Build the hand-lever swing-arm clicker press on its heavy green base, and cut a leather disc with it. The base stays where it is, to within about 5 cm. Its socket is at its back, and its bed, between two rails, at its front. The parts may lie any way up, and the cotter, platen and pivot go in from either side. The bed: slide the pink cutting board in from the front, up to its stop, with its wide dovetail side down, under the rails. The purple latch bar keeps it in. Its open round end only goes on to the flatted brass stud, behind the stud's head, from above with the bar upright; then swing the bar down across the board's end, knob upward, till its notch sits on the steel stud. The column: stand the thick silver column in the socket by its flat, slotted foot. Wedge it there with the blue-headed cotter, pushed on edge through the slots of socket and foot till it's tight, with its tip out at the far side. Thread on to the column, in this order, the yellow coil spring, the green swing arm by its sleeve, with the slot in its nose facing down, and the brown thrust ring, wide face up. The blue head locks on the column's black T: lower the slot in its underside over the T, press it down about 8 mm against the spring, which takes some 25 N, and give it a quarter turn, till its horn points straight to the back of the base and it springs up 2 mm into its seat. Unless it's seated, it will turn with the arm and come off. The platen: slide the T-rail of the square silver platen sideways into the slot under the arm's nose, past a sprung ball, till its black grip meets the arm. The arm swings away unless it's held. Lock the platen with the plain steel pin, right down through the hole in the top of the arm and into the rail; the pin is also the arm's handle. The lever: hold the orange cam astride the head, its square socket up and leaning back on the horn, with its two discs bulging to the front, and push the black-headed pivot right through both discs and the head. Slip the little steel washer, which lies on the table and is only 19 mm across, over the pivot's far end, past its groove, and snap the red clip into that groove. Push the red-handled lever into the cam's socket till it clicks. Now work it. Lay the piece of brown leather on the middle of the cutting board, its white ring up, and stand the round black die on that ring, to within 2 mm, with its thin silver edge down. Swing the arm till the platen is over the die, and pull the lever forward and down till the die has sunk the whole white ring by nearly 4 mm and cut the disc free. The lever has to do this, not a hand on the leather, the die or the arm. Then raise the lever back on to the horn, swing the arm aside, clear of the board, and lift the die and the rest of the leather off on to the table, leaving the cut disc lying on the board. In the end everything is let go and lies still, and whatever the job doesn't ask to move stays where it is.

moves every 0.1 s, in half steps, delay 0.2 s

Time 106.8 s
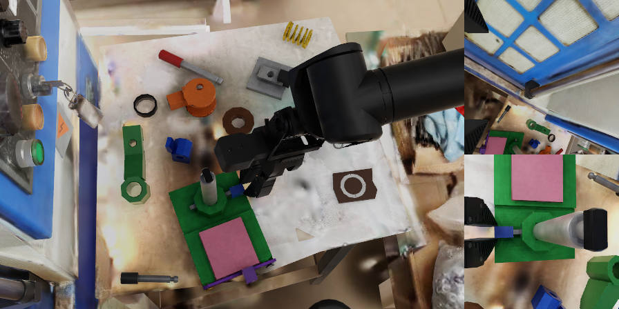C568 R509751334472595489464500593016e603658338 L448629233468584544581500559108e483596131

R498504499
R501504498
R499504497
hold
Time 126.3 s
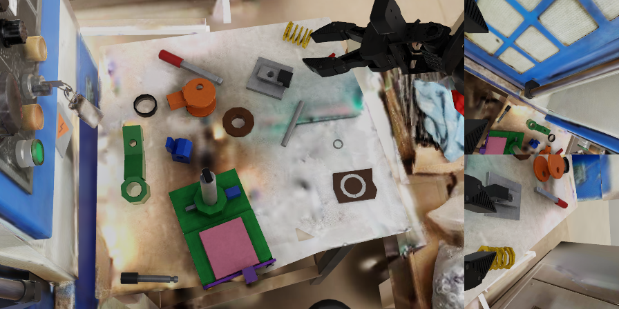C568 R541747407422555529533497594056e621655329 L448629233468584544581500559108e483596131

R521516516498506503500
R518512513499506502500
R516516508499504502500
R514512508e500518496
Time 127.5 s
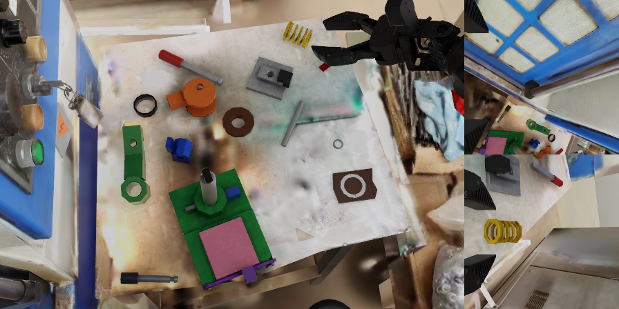C568 R546750414421550536541500591062e618663330 L448629233468584544581500559108e483596131

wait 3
R484508507500500500492
R472516511500502500492
R468514510501500503493
R476510511
R482508510500502500500
R483506508
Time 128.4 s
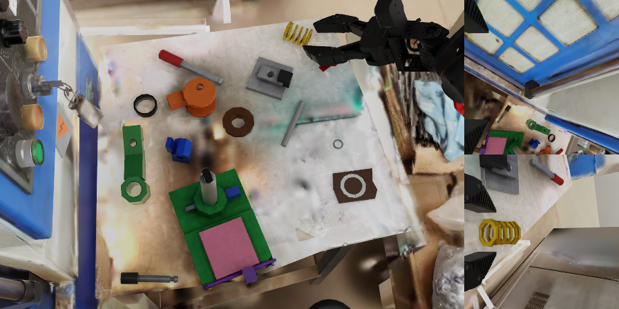C568 R541753416421549536542501591054e615666331 L448629233468584544581500559108e483596131

R486504508
R489504507
R490504505
R491504504
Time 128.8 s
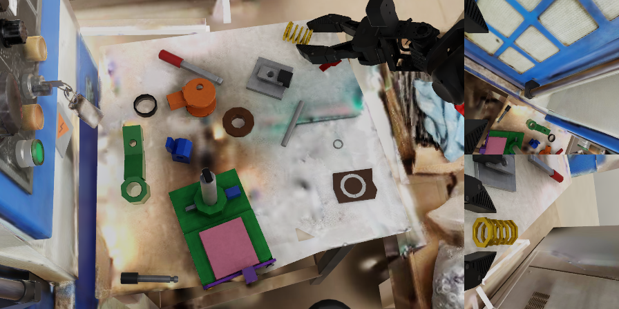C568 R538754418421550537543501591054e612668331 L448629233468584544581500559108e483596131

R491504504
R493502503
R496500502
hold
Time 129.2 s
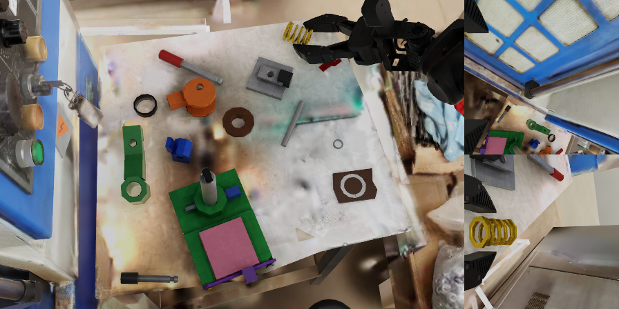C568 R537755418421550537542501591054e611669331 L448629233468584544581500559108e483596131

hold
hold
hold
R498500499500500500460
R500500500500500500460
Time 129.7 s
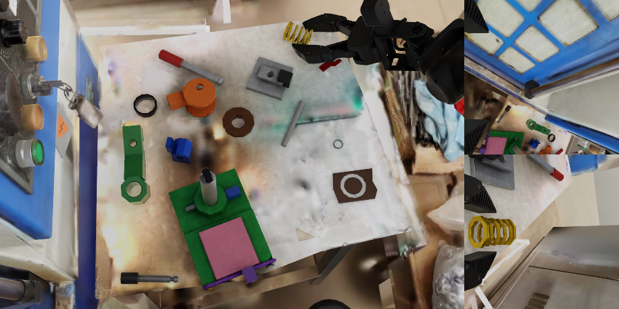C568 R537755418421550537542501591054e611670331 L448629233468584544581500559108e483596131

R500500500500500500460
R500500500500500500462
R500500500500500500462
R500500500500500500462
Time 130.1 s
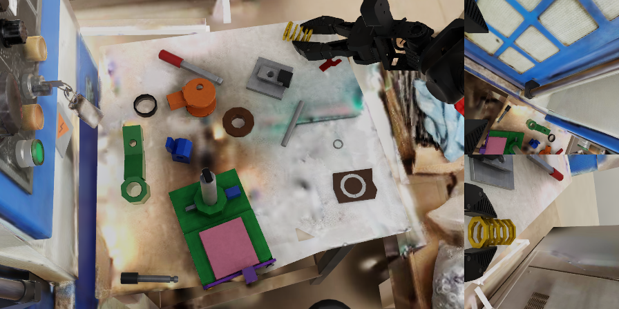C568 R537755418421550537542501591040e612668331 L448629233468584544581500559108e483596131

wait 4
R501468498
R501436498501498498490
R503412492513488494490
R501410479521478492490
R504416474524474492490
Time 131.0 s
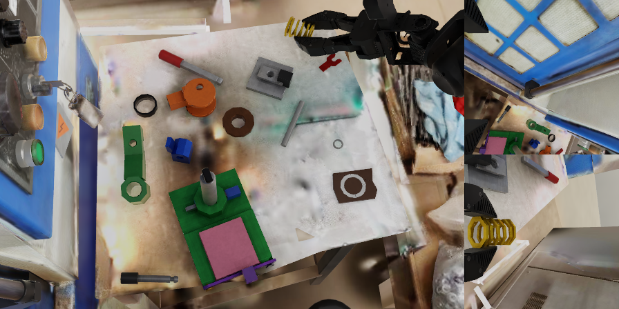C568 R537745417421551535539496592040e616662331 L448629233468584544581500559108e483596131

R506420475525474490490
R505420473524474489490
R505418473524474489490
R504420474525474490490
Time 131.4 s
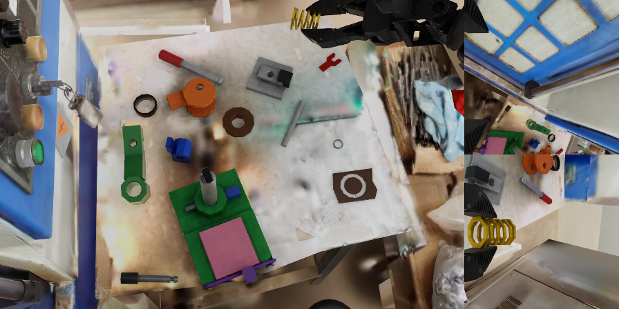C568 R538730411419552528519478596040e624651328 L448629233468584544581500559108e483596131

R502422471525474490490
R498430466524474492490
R496434462524474492490
R491448454524474489490
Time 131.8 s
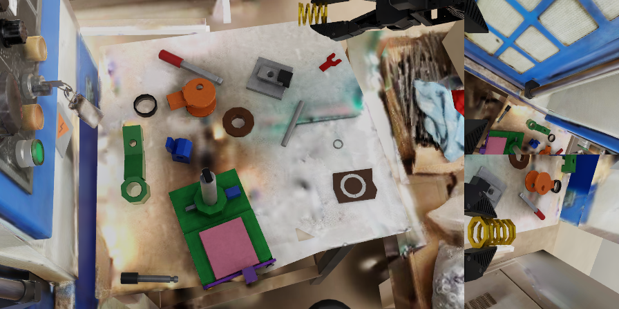C568 R539715405419554522498460592040e629642324 L448629233468584544581500559108e483596131

R487452449525474490490e512456484
R481462441525472490490e508458486
R482480434523472486490
R474488432521474489490
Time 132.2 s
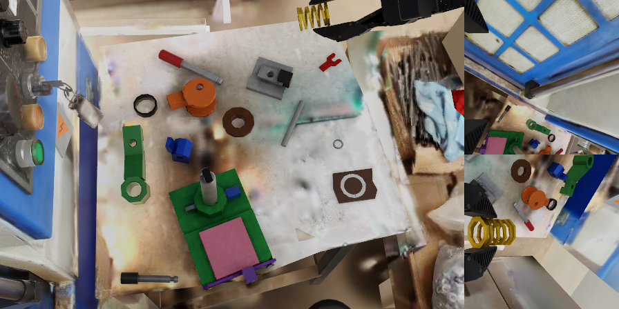C568 R537706394420558516477445580040e632635321 L448629233468584544581500559108e483596131

R471490433521476492490
R480496450513484494490
R480496452514484492490
R475498442520478491490
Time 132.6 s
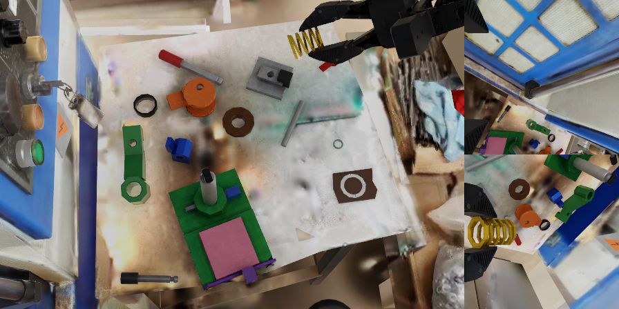C568 R532705382422562512460437567040e634630318 L448629233468584544581500559108e483596131

R477494450513482494490
R477494450514484492490
R474496439521478489490
R478494453514482497490
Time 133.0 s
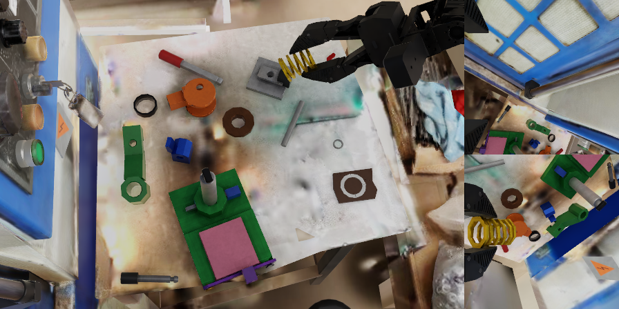C568 R529706372426566510448433553040e635627316 L448629233468584544581500559108e483596131

R479496458515482495490e497482498
R475498449521478489490e494480499
R469498440524472489490
R471500444524472489490
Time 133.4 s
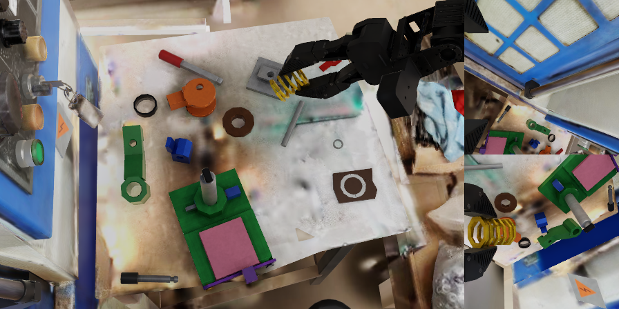C568 R524705362428569508437431535040e634624315 L448629233468584544581500559108e483596131

R471498449522472488490
R470498450522472488490
R469498459522472490490
R471498460522472490490
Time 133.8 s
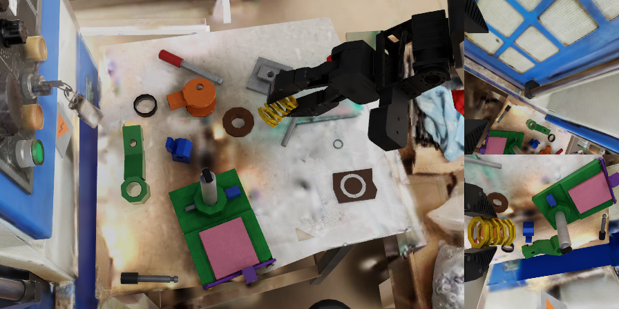C568 R519705352434575507426434509040e633624316 L448629233468584544581500559108e483596131

R471498463524472489490
R471498463524472489490
R468496464522472490490
R468498464522472490490
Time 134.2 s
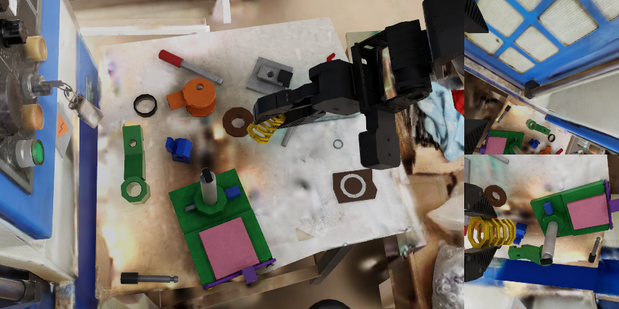C568 R514705346440579508421441482040e631628320 L448629233468584544581500559108e483596131

R468498464522472490490
R467498465522472490490
R466498467522472490490
R465496466521472489490
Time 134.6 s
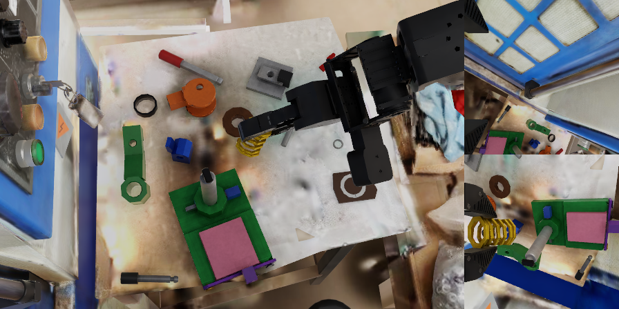C568 R508706340445583511422454458040e627636326 L448629233468584544581500559108e483596131

R464496468522470490490
R461494476524472492490
R461494476522472490490
R459492475522472490490e420584526
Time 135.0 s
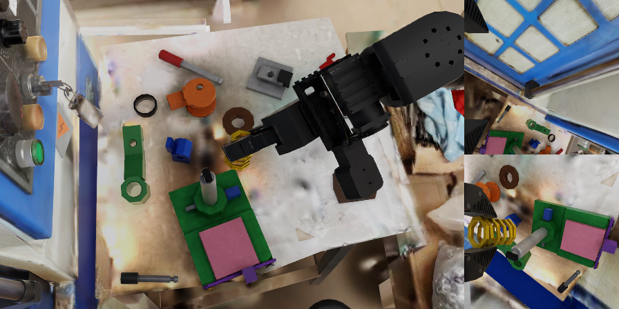C568 R502706335451586515429471436040e617650332 L448629233468584544581500559108e483596131

R463494477520474491490e423568520
R467496477515478495490
R476500482513482494490
R489504488508490495490
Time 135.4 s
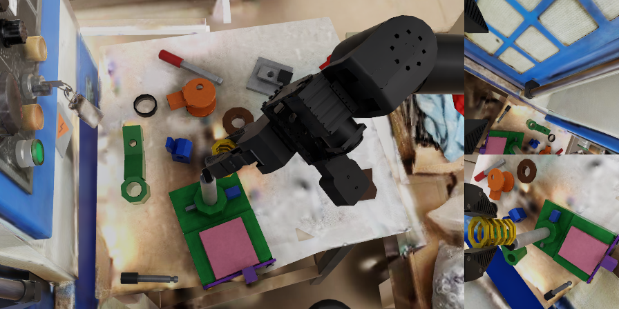C568 R496705331453586520441486421040e604662337 L448629233468584544581500559108e483596131

R489504488505492496490
R492506490508490495490
R491506485506488494490
R491506487507490493490
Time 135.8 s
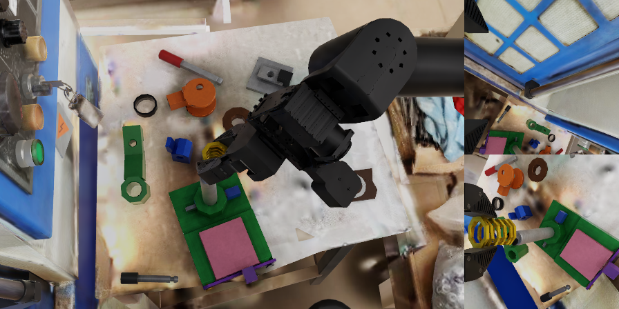C568 R493704330454586522446493416040e597665338 L448629233468584544581500559108e483596131

R490506486508490495490
R491506487507490497490e483484508
R497506493502494497490e493482507
R502504497
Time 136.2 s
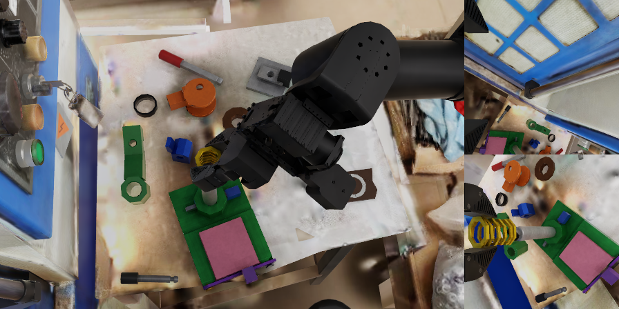C568 R491705328455586524451499413040e593665339 L448629233468584544581500559108e483596131

R503506495
R503508495
R503508495
R503508495
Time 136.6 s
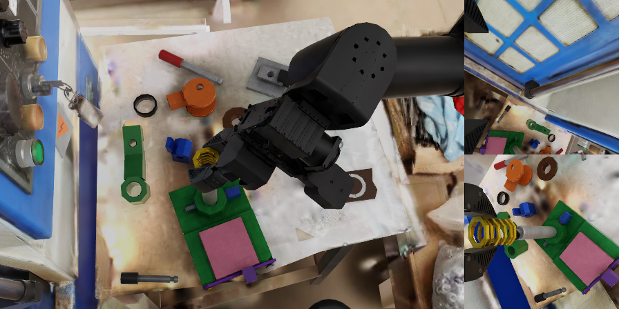C568 R490704328455586524452499412040e592664340 L448629233468584544581500559108e483596131

R503508495
R503508495
R503506495
R502504497
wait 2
R501504498
R501506498
R501508498
R501510498
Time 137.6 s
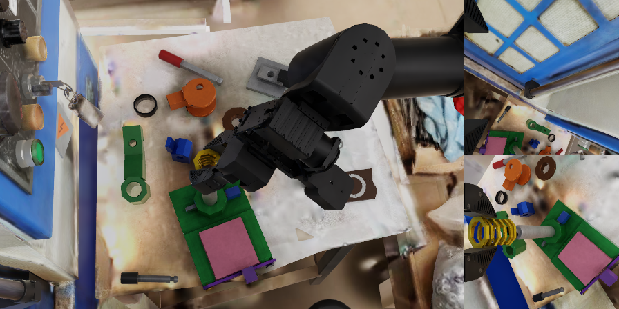C568 R491705328455586524452499412040e592664340 L448629233468584544581500559108e483596131

R501514498e503490502
R501520498e505490503
R502518501
R501516498
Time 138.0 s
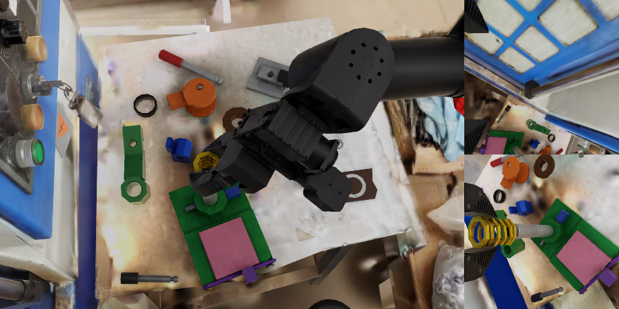C568 R490708328455586523452499412040e593664339 L448629233468584544581500559108e483596131

R502516497
R502516497
R501516498
R501516498
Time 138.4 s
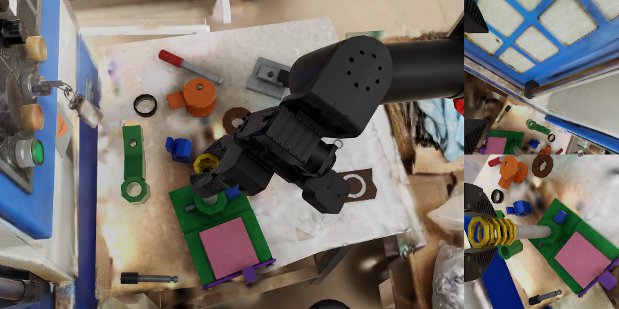C568 R490710328455586524452499412040e593664339 L448629233468584544581500559108e483596131

R502512497
R502506497
hold
hold
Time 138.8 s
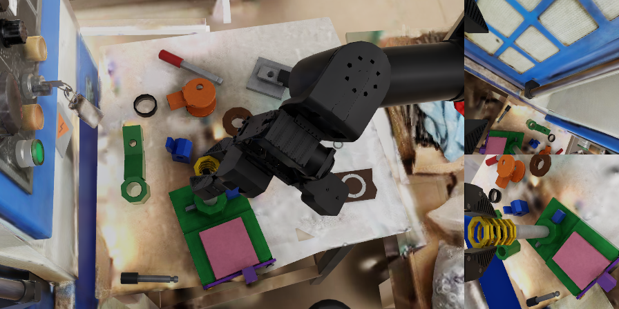C568 R490712328455586524452499412040e594665339 L448629233468584544581500559108e483596131

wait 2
R501528498
R500554500
R504566498
R504566498
R503564499
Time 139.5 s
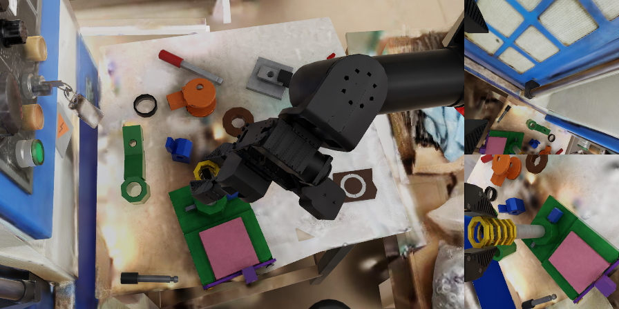C568 R490720328455586524453500412040e595667338 L448629233468584544581500559108e483596131

R503556499
R503540499
R503534499
R500530500
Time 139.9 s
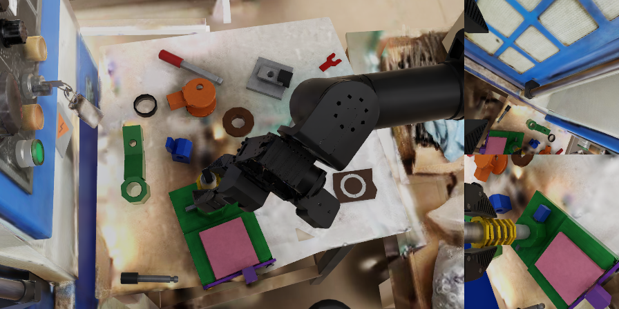C568 R490731328455586524453499412040e596671336 L448629233468584544581500559108e483596131

R501528498
R501522498
R501518498
R500516500e497516493
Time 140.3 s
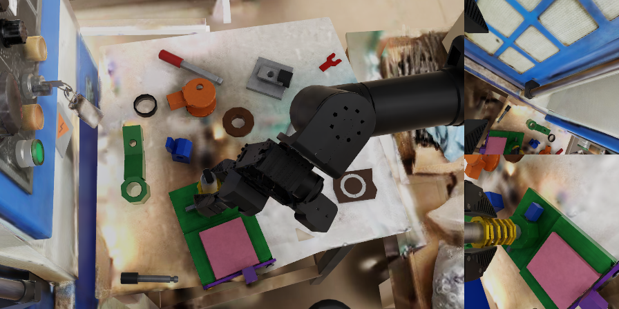C568 R490736328455586524452499412040e596673335 L448629233468584544581500559108e483596131

R500510500e496514495
R500508500
R500510500
R500512500
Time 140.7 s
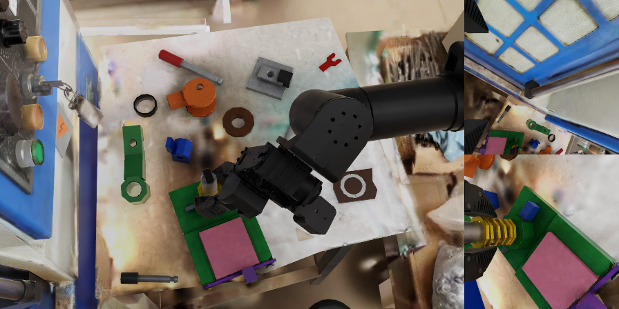C568 R490738328455586524452499412040e596674335 L448629233468584544581500559108e483596131

R500508500
hold
hold
hold
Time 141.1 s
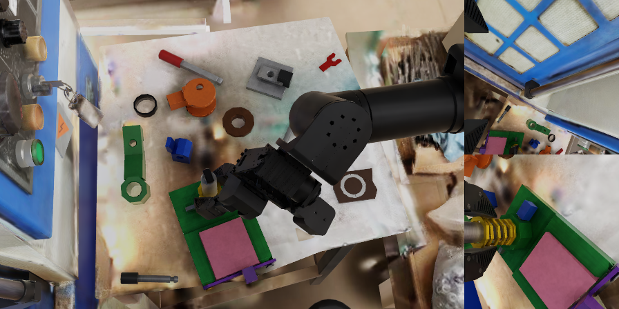C568 R490740328455586524452500412040e596675334 L448629233468584544581500559108e483596131

R500502500501502498517
R500500500501500498517
R501500498500500500514
R500500500500500500506
hold
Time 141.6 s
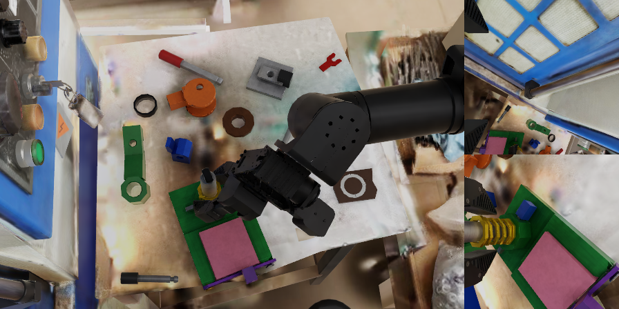C568 R490740328456587524452500412054e596675334 L448629233468584544581500559108e483596131

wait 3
R502494501
R506490499
R520460491
R530432486
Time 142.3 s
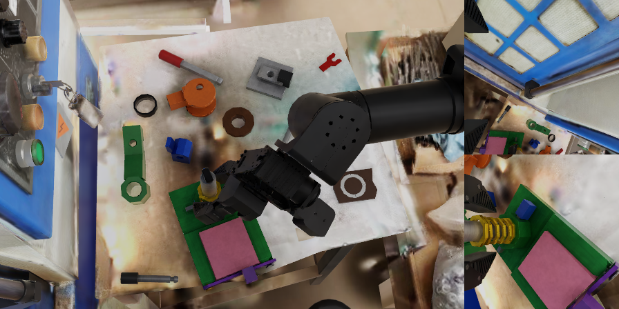C568 R491740327456587524452500412054e597674335 L448629233468584544581500559108e483596131

R531416489
R531416489
R530418490502502501500
R527416491501504498500
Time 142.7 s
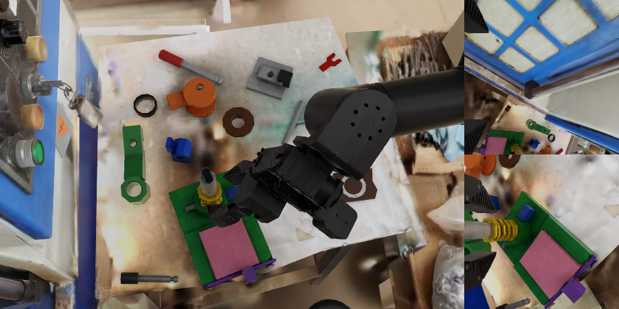C568 R499727322457588523452500412054e601668336 L448629233468584544581500559108e483596131

R507438497499514487500
R489460503497520479500
R474476496496520476500
R471478498500520474500
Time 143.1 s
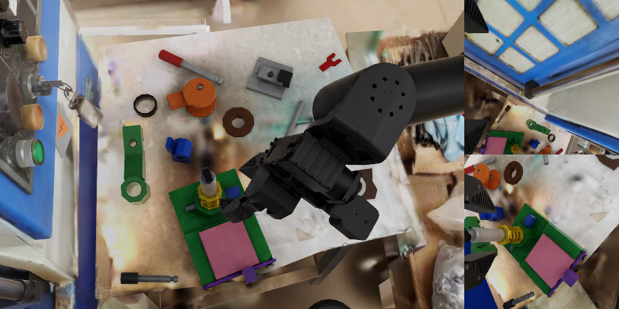C568 R502715321469592524445503417054e596663338 L448629233468584544581500559108e483596131

R453482496509516478500e398412531
R441480511523514482500
R433484517521514501500
R430490525514516518500
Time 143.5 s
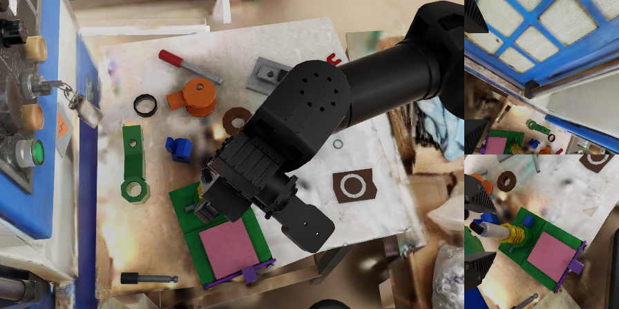C568 R494712320488594532436517425054e578658342 L448629233468584544581500559108e483596131

R454498516507512516500e487474501
R458504514503512518500e498474503
R448498526506516528500
R446510525507518530500
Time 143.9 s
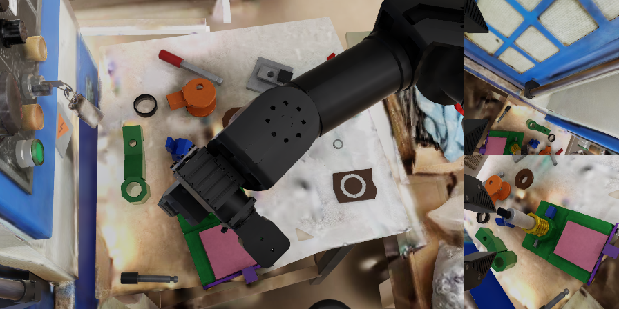C568 R482711325480589540426513434054e570652342 L448629233468584544581500559108e483596131

R448522522506520528500
R453542518506522520500e472524492
R457552520507524516500e460526489
R474540515505516508500
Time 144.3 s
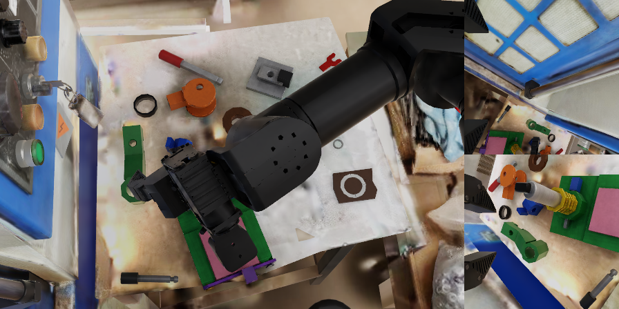C568 R470714330468581549416499446054e567655342 L448629233468584544581500559108e483596131

R479546511505518503500
R474556519508524505500
R479562511506520501500
R485562512506522499500e448524477
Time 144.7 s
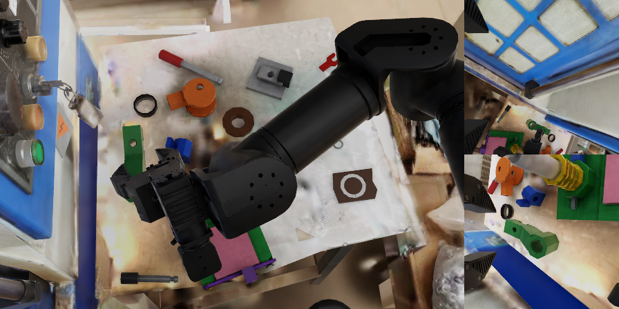C568 R463722335471576558409497460054e559660339 L448629233468584544581500559108e483596131

R483560515506524499500e444520472
R484558514507520497500
R492536509506512499500
R496530507503510499500
